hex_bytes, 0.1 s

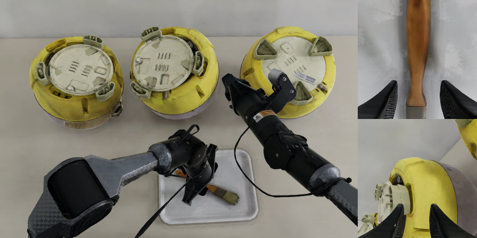R 100 615 387, -34 35 87, 51 85 -14, 27. L 42 837 213, 21 97 -9, 45 -1 89, 43. Camera 863, -3 90 44, 100 4 0

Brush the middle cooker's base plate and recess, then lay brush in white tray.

800800800800800800BC08007FB8018008008008E8
